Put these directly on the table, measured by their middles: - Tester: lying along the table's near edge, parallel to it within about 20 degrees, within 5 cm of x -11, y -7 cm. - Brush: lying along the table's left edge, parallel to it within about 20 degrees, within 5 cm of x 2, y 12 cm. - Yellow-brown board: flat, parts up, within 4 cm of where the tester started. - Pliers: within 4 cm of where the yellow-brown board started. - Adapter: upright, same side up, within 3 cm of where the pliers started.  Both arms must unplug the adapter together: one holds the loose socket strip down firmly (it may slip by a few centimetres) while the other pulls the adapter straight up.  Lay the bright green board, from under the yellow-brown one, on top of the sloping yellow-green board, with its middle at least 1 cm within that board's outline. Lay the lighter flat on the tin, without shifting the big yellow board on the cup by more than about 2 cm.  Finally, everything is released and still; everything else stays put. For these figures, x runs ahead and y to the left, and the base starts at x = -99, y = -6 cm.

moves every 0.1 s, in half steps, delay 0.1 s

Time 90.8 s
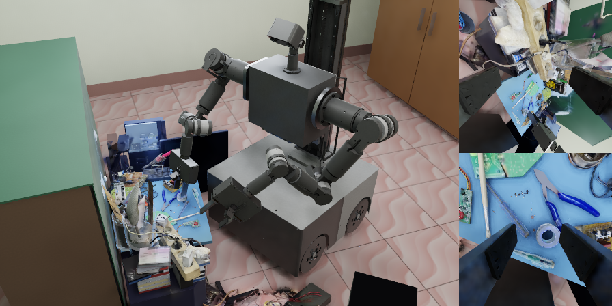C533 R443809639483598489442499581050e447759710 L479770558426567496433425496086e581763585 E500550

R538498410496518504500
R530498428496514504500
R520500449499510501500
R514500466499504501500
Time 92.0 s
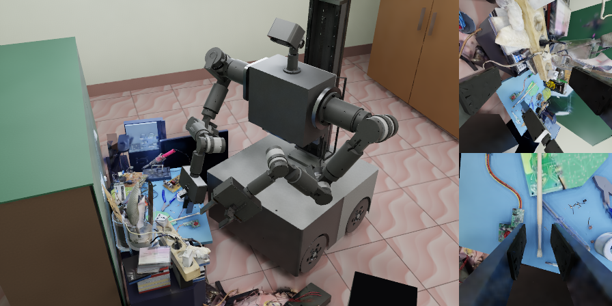C533 R452814617479597488452501588027e457755691 L479770558426567496433425496086e581763585 E500550

R497536500
R499524501e493500504
R500516500e489496503
R500514500
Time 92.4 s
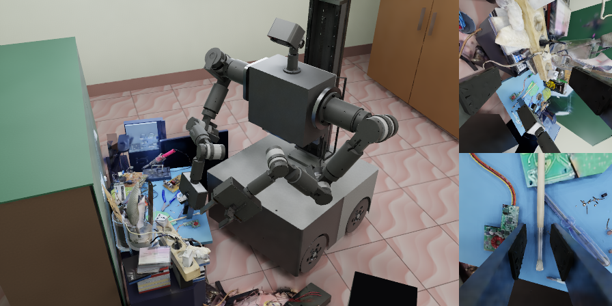C533 R452821617479597488451500587026e457756692 L479770558426567496433425496086e581763585 E500550

R500510500
R500506500
R500504500501500499474
R500502500500500500474
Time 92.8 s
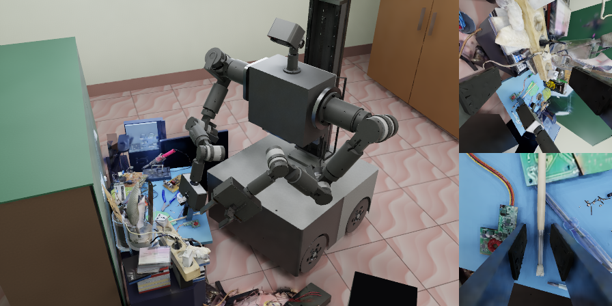C533 R451823617479597488451500587016e456756693 L479770558426567496433425496086e581763585 E500550

R500500500500500500494
R500500500500498500494
R500500500499498499494
R499480501
R500458500
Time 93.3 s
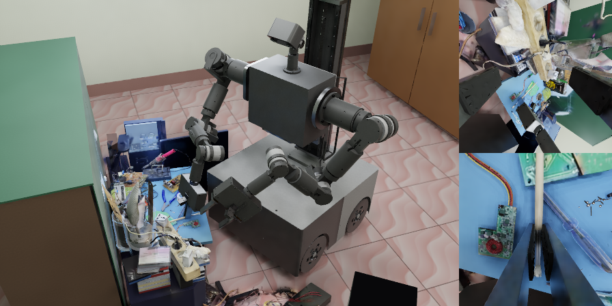C533 R451822617479597488451500587007e456755693 L479770558426567496433425496086e581763585 E500550

R500454500
R500456500
R500478500
R501496499
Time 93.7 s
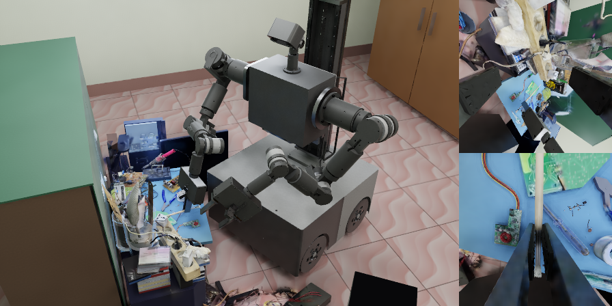C533 R451814617479597488450500587007e454754691 L479770558426567496433425496086e581763585 E500550

hold
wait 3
R507498473494506497494
R516498448490512493494
R529496415483518489494
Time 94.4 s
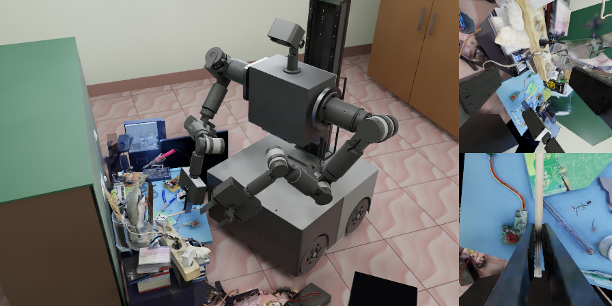C533 R452813614480597486453503588007e456752689 L479770558426567496433425496086e581763585 E500550

R536496391477524486494
R533496397480522486494
R530500408483518489494e520464455
R522518437487512493494e513474470
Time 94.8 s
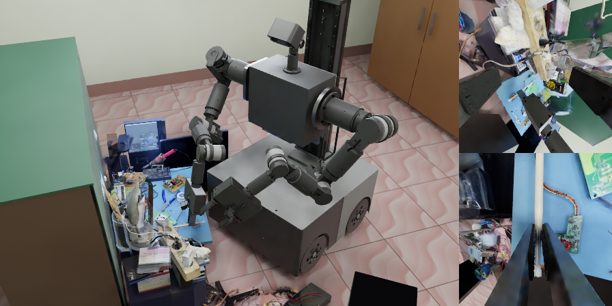C533 R458813593487596475470520593007e462747680 L479770558426567496433425496086e581763585 E500550

R514536463492506494494
R507534485497504497494
R504526496
R501520499
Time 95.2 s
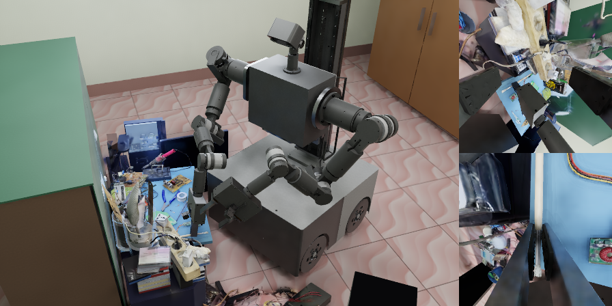C533 R460818586488595471476526594007e465744676 L479770558426567496433425496086e581763585 E500550

R500514500e487496501
R500508500e482492501
R500506500
R500504500499500499514
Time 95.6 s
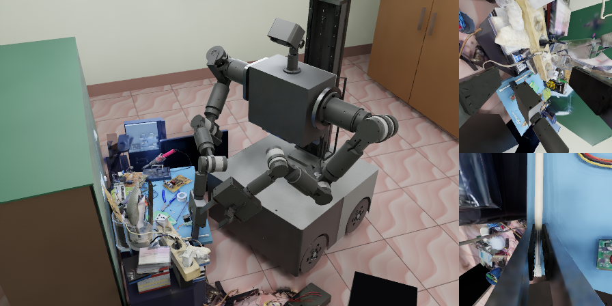C533 R461821586489595471476525594007e464743675 L479770558426567496433425496086e581763585 E500550

R500502500499500499512
hold
hold
hold
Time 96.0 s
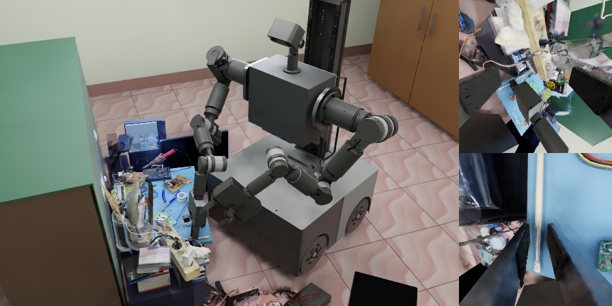C533 R461821586489595471476526593019e464743676 L479770558426567496433425496086e581763585 E500550

hold
hold
R500476500
R500448500
R474442525504514499500
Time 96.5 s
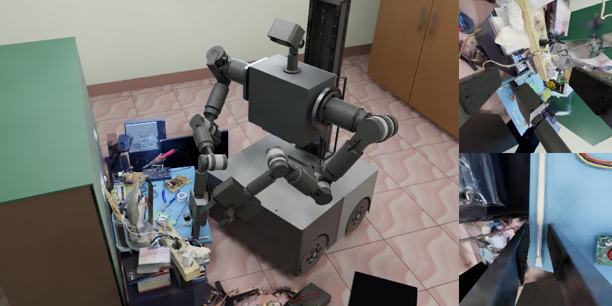C533 R462820586489595471475526593019e463743676 L479770558426567496433425496086e581763585 E500550

R450446552509526497500
R429470573511536494540
R414492587514544492540
R407500583516546493540
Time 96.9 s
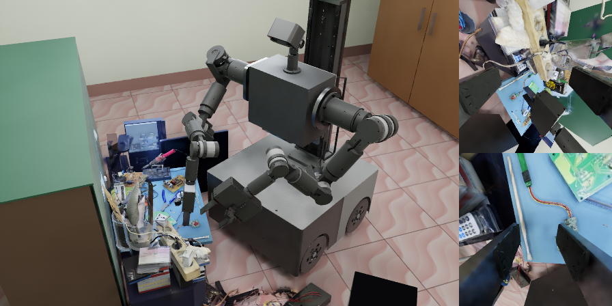C533 R450809597487597480498520598050e454742680 L479770557426567496433425496086e581763585 E500550

R402500577516548493526
R396500565514546492509
R392498556514546492500
R408498540511538494500
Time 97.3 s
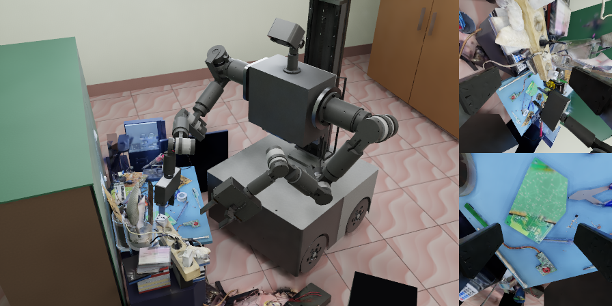C533 R428809613489599496533508594084e446739683 L479770557426567496433425496086e581763585 E500550

R428498526509528497500
R452500517506518497500
R473498507503510497500
R489500503
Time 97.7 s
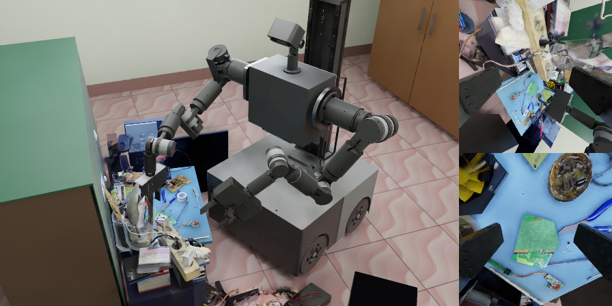C533 R413809620491600504552501586084e444733680 L479770558426567496433425496086e581763585 E500550

hold
hold
hold
R501524499
R503548500
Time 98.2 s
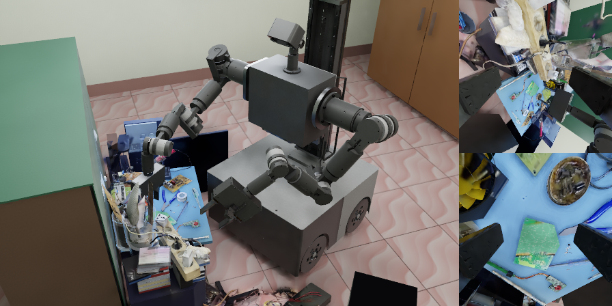C533 R412809620492600504553501585084e444731679 L479770558426567496433425496086e581763585 E500550

R503552500
R503550500500498500500
R504536499
R501524499
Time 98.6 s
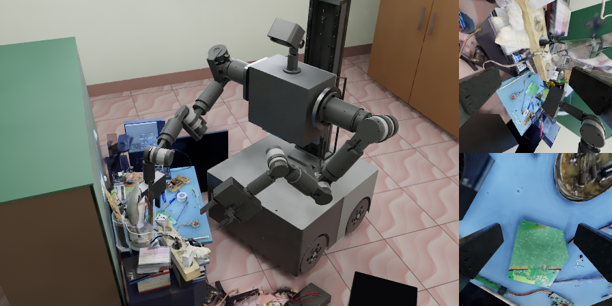C533 R413819619492600504552501585084e448733676 L479770558426567496433425496086e581763585 E500550

R500518500
R500512500
R500508500
R501506499
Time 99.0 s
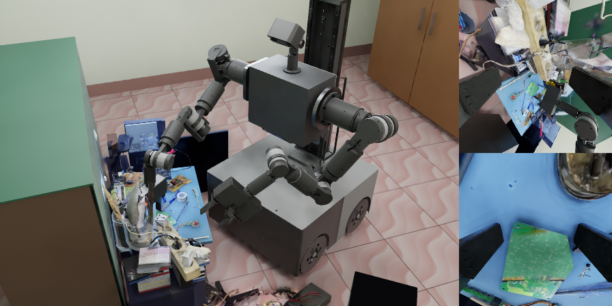C533 R413823620492600504552500585084e451732674 L479770558426567496433425496086e581763585 E500550

R500504500500500500460
R499500499500500500460
R500500500500500500460
R501500499500500500460
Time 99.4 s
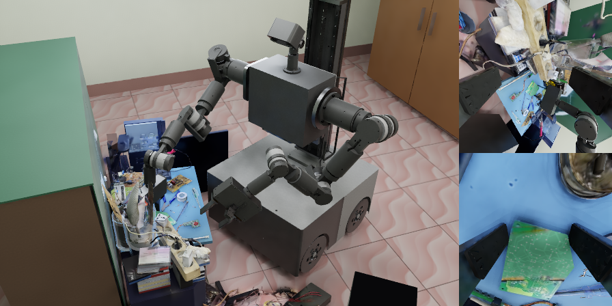C533 R413823619492600504552501585071e452731673 L479770558426567496433425496086e581763585 E500550

R501502499500500500460
R499480499
R499458501
R497456506
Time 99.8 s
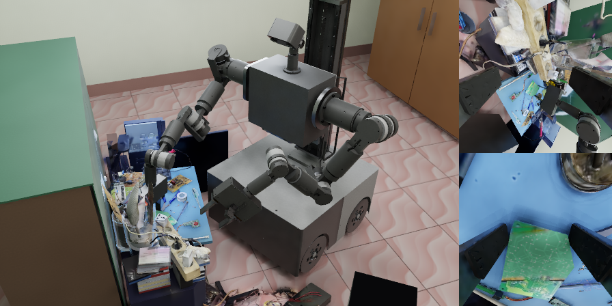C533 R414820618493600504552501586070e451732675 L479770558426567496433425496086e581763585 E500550

R497456503
R499478501
R497496500
hold
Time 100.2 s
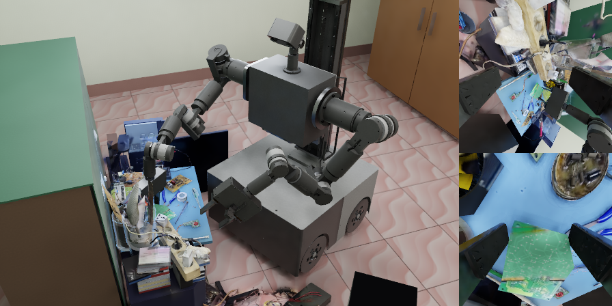C533 R414813619492600504551501586070e446732678 L479770558426567496433425496086e581763585 E500550

hold
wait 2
R493496532500506503490
R485494562499512504490
R473492596500516506490
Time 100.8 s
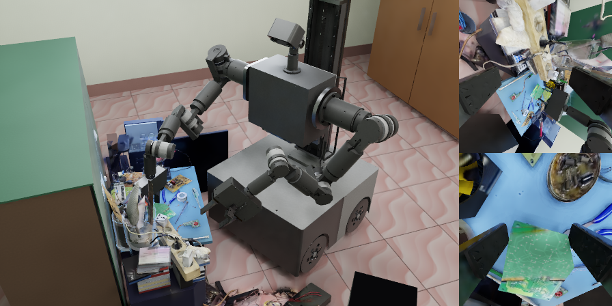C533 R413812622491600503554502584070e442736684 L480770557426567496433425496086e581763585 E500550

R466490623500522508490
R447488627500532514490
R432486619501540516490e485536587
R403488584500548520490e491514539
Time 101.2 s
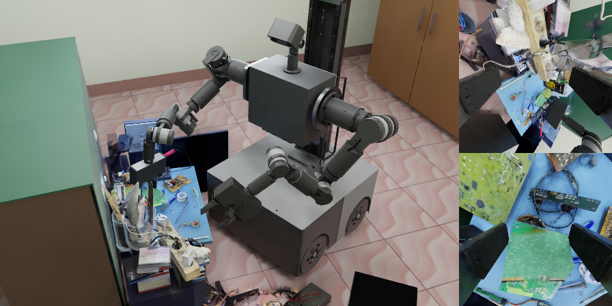C533 R404810647484599506570507571070e434745705 L480770557426567496433425496086e581763585 E500550

R382490545498558524490
R398498516500550520490
R419506501498538516490
R455518497499520510490
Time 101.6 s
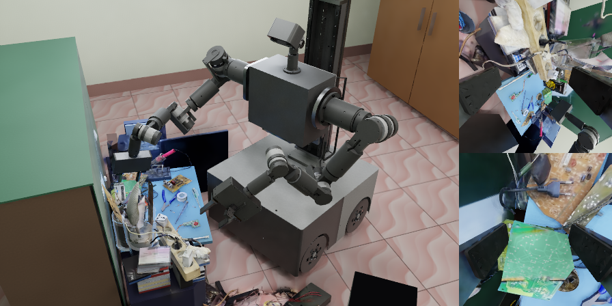C533 R382809657473595514590519540070e432744707 L479770558426567496433425496086e581763585 E500550

R480528497500508503490
R493524499
R499516499
R500510500
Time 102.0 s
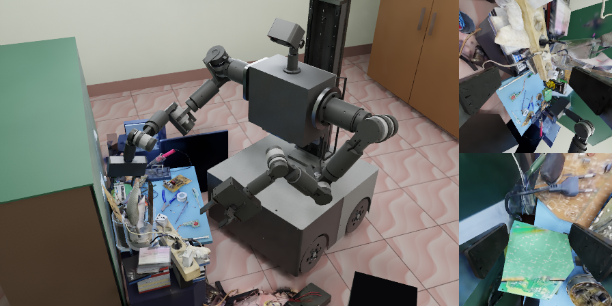C533 R377813657472595515592522533070e433743703 L479770558426567496433425496086e581763585 E500550

R500506500
R501504499501500501514
R501504499500500500512e509508497
R500502500500500500506
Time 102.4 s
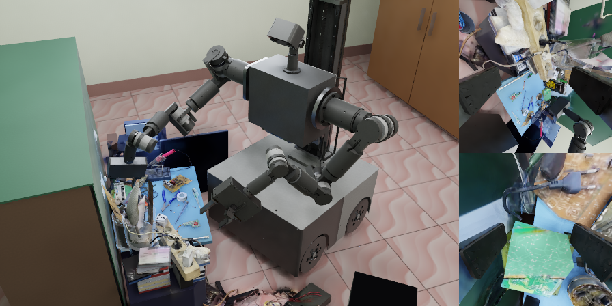C533 R377814657472595516592522533075e433743703 L479770558426567496433425496086e581763585 E500550

hold
hold
hold
hold
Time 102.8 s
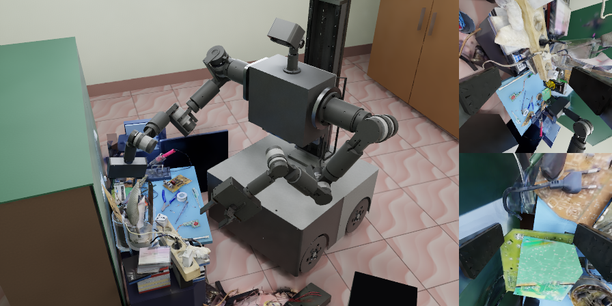C533 R377814656471594516592522534083e434744703 L479770558426567496433425496086e581763585 E500550

hold
hold
R507480496
R514458494
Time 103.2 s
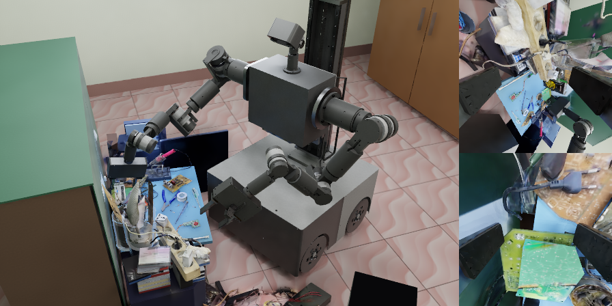C533 R377813656471594516592522534083e434744703 L479770558426567496433425496086e581763585 E500550

R548460489496500493500
R582468484490502487500
R601488482489502483468
R610508487487504479468
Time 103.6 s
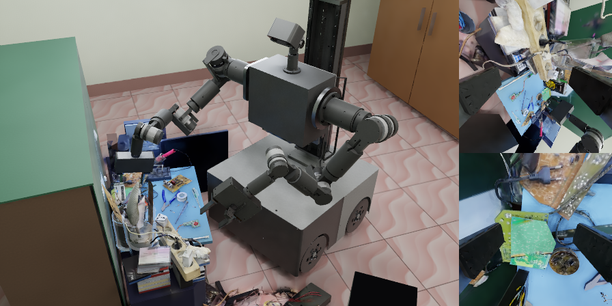C533 R387806653475596512593519532083e434745704 L479770558426567496433425496086e581763585 E500550

R612512488487504479489
R612512485489502477500e542544506
R591510487490502482500e540536500
R571508489492502486500
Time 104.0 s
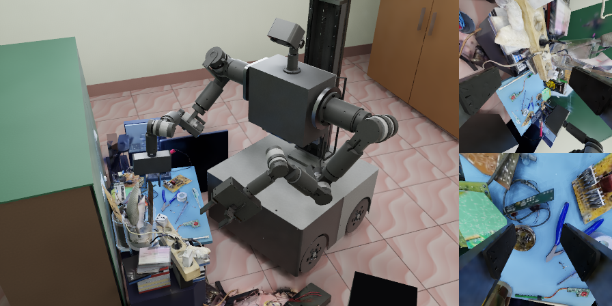C533 R413808650493600503596506528051e441754707 L479770558426567496433425496086e581763585 E500550

R545506495494500491500
R530504496497500494500
R513502499
hold
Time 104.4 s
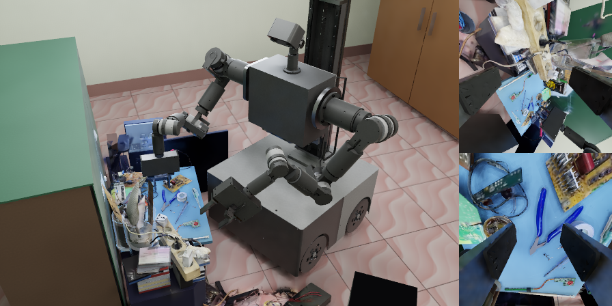C533 R422809649499600500596501527051e445757708 L479770558426567496433425496086e581763585 E500550

hold
hold
R501524501500500500474
R503546503500500500474
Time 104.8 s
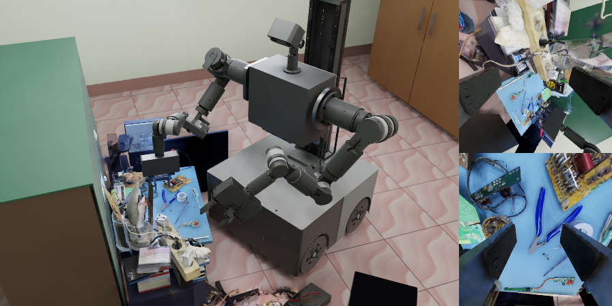C533 R422810649500600499596501527043e445758708 L479770558426567496433425496086e581763585 E500550

R503552503500500500491
R501548501
R501536501
R501524501
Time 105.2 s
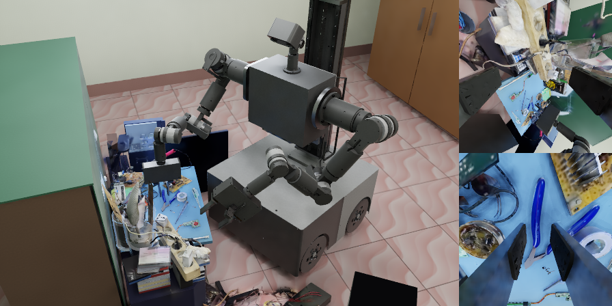C533 R423819649500600499596500527027e448760710 L479770558426567496433425496086e581763585 E500550

R500518500
R500514500
R500508500
R500506500
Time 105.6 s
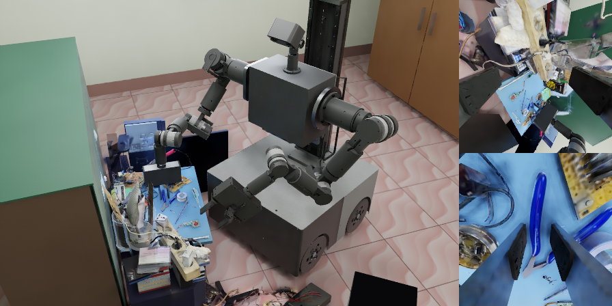C533 R423823649500600499596500527026e448761711 L479770558426567496433425496086e581763585 E500550

R500504500500500500474
R500502500500500500474
R500500500500500500488
R500500500500500500488
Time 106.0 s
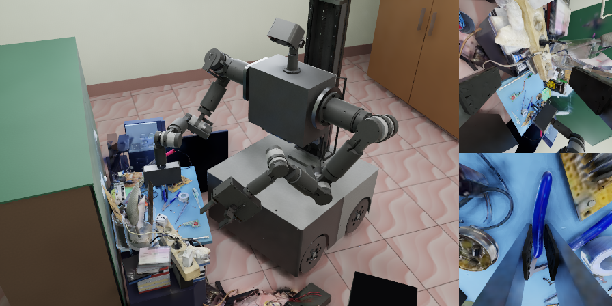C533 R423823649500600499596500527013e448761711 L479770558426567496433425496086e581763585 E500550

R500500500500500500488
R500480500
R500458500
R499454499
R499458499
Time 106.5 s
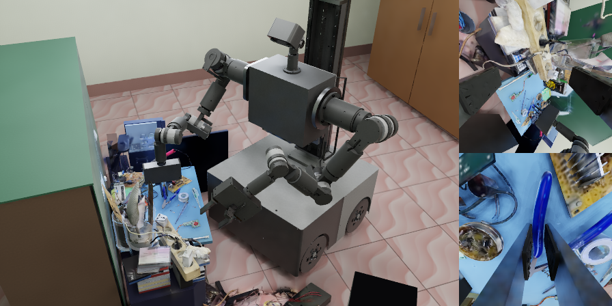C533 R424819650500600500596500528013e448760710 L479770558426567496433425496086e581763585 E500550

R500476500
R500496500
hold
hold
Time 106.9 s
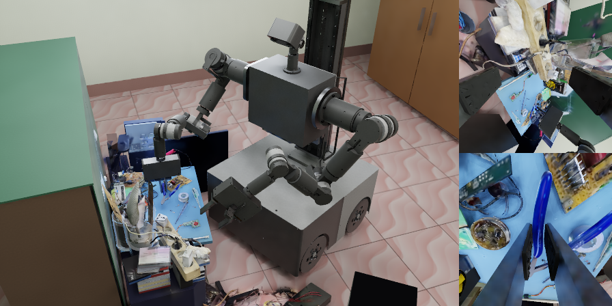C533 R423814649499600499596501528013e447759708 L479770558426567496433425496086e581763585 E500550

R497500475500516500490
R493498450500532500490
R491498422500548500490
R487498401500560500490
R489500407500554500490
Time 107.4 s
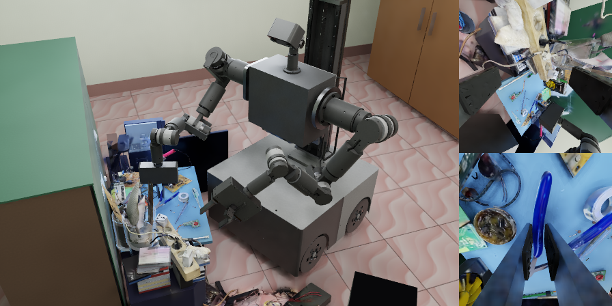C533 R421814638500600501600500497013e448754698 L479770558426567496433425496086e581763585 E500550

R492506421500546500490
R495522449499530501490
R497534469499514501490
R499532487
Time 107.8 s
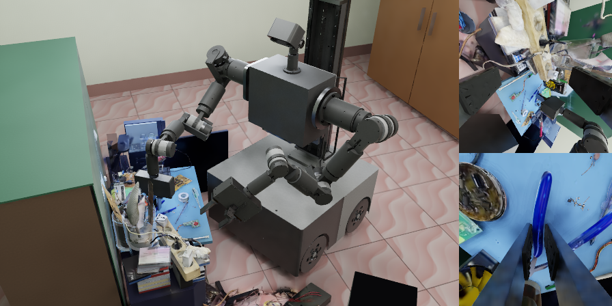C533 R420817623500600500595500468013e450745684 L479770558426567496433425496086e581763585 E500550

R500524497
R500518500
R500512500
R500508500
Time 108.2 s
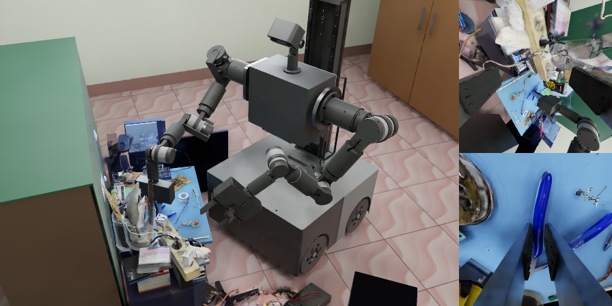C533 R419822622500600500594500466013e451744683 L479770557426567496433425496086e581763585 E500550

R500506500
R500502500500500500514e490496504
R500502500500500500510e489494506
hold
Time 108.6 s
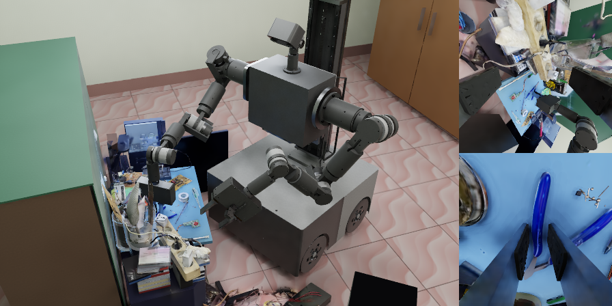C533 R420823622500600500594500467022e450744683 L479770557426567496433425496086e581763585 E500550

hold
hold
hold
hold
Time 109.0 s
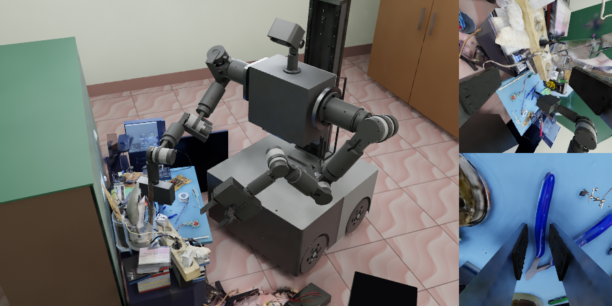C533 R420823622500600500594500467023e450744683 L479770557426567496433425496086e581763585 E500550

hold
hold
hold
R500470500 L493502501500498500460
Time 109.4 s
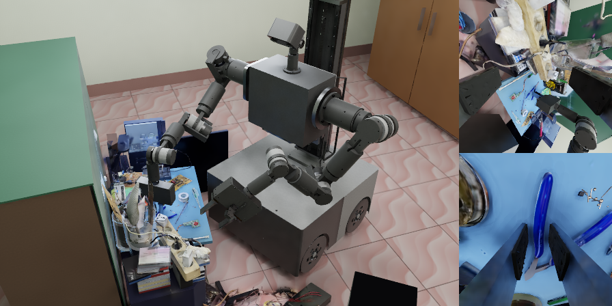C533 R420823622500600500594500467023e450744683 L479770557426567496433425496086e581763585 E500550

R500442500 L489502503500500500460
R504424493506468503500 L482504504499500501476e507498465
R511418489510436507500 L479504504499500501490e509496455
R514428483511422509531 L475506503499502499495
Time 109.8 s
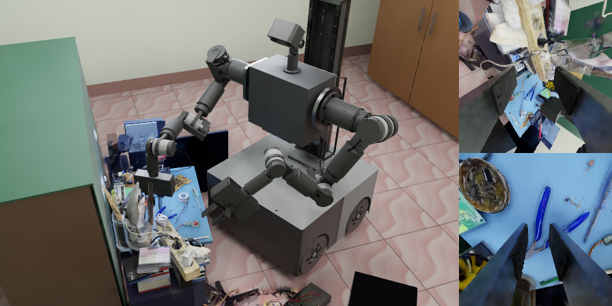C533 R420810622498600502599502483023e448740682 L477771558425567495434425495044e581763581 E500550

R514448483514416509531 L469504503
R516454482515416510510 L465504507e493486467
R516454482513416510500 L462504507e496484456
R516454479513416510500 L459506504
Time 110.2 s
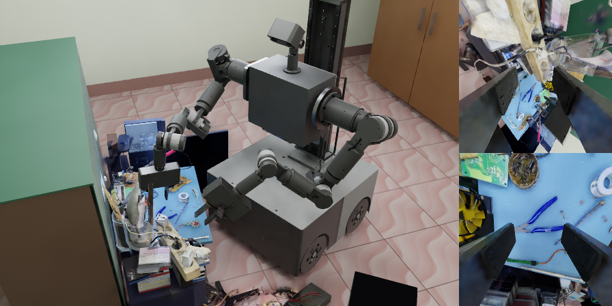C533 R423798618487599508588508547054e450734676 L469772559426567496433426496041e579760576 E500550

R516456479513416513500 L458508505
R516456473508414514500 L457506508e485476473
R514460469507416516500 L456504507e486472463
R512464463505416517500 L460504502
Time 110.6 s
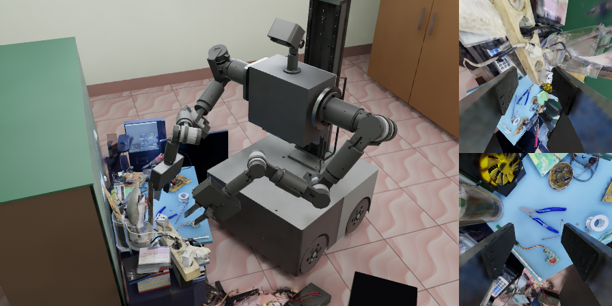C533 R428788612473596502539509592054e450732675 L460773561426567496433426496041e576755571 E500550

R512468461504416518500 L463504505
R512470455498418521500 L467506507e486476477
R510472448494416520500 L472504505e490472467
R512474441490416521500 L476500501
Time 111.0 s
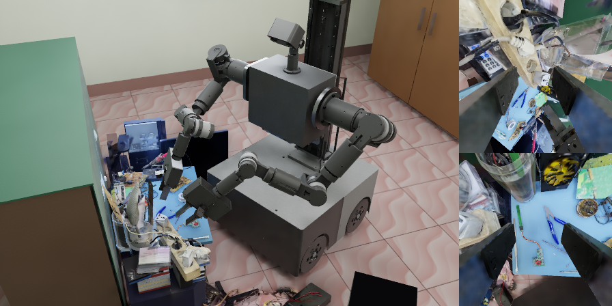C533 R430781602463591482473509596054e446734679 L453774562426567496433426496041e572750568 E500550

R508478436488418523500e480528537 L477502503
R508480434486418522500e484532541 L482502504
R511482431481420521500 L486502503e496476470
R508486442484432518500 L489502503e499474465
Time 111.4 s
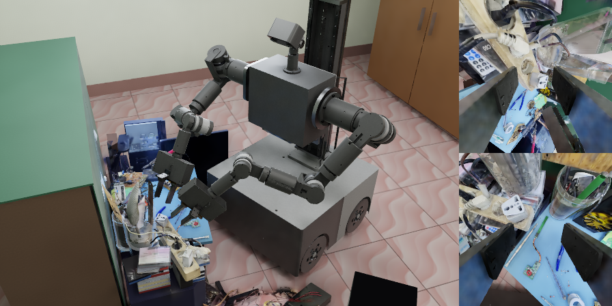C533 R433775588470581450419506559054e441738686 L448775563426567496433426496041e569746566 E500550

R505488453489444514500 L492502497
R505492468491462508500e498512510 L492502500
R502496482496480504500e508514503 L493500501
R503498492499492501500 L496500501
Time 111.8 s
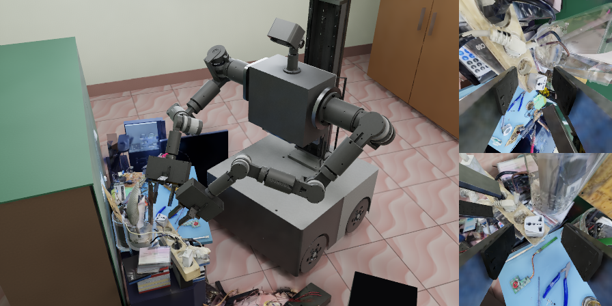C533 R434773580484575436403501525054e437739692 L447775563426567496433426496041e568743562 E500550

Le503494489
Le503496489
hold
hold
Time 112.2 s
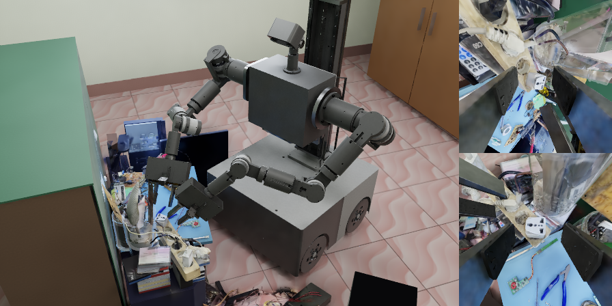C533 R434773579485575435403500523054e437739692 L446775563426567496433426496041e568742562 E500550

hold
hold
R502522487500504500500 L496510499499500501460
R503544477499508501500 L494520497499500501460
